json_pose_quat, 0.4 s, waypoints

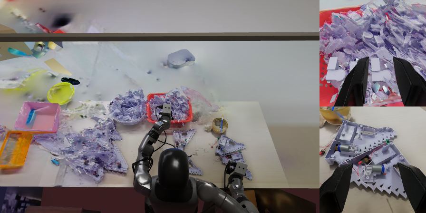R 164 -360 87, 85 -26 -46, -29 -96 1, 58. L 469 31 128, 83 -9 -55, -11 -99 0, 31. Camera -120 45 1102, 54 3 -84, 5 -100 -1
{"right": {"position": [0.164, -0.360, 0.087], "rotation": [0.081, 0.846, -0.125, 0.512], "gripper": 0.058}, "left": {"position": [0.469, 0.031, 0.128], "rotation": [0.026, 0.878, -0.049, 0.475], "gripper": 0.031}}

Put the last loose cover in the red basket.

{"right": {"gripper": 0.059}, "left": {"position": [0.405, 0.075, 0.121], "rotation": [0.046, 0.900, -0.113, 0.418]}}
